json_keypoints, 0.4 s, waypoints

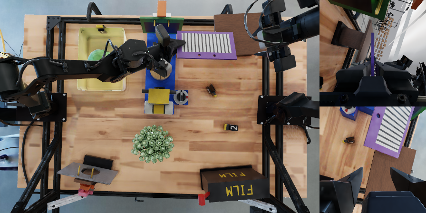R 193 -283 221, 6 30 -95, 95 29 15, 48. L 211 -65 171, 42 -90 -16, 32 -2 95, 5. Camera -14 -5 737, 3 2 -100, 2 -100 -2
{"right": {"points": [185.5, -319.2, 335.5, 160.9, -292.4, 216.2, 224.9, -273.1, 226.5]}, "left": {"points": [161.7, 42.1, 190.7, 215.5, -65.5, 183.0, 207.4, -65.0, 159.3]}}

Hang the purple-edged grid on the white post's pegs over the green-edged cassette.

{"right": {"points": [185.4, -319.1, 335.4, 160.5, -292.5, 216.1, 224.9, -273.0, 226.5]}, "left": {"points": [165.1, 72.6, 199.2, 214.9, -35.6, 182.1, 205.7, -35.2, 164.4]}}
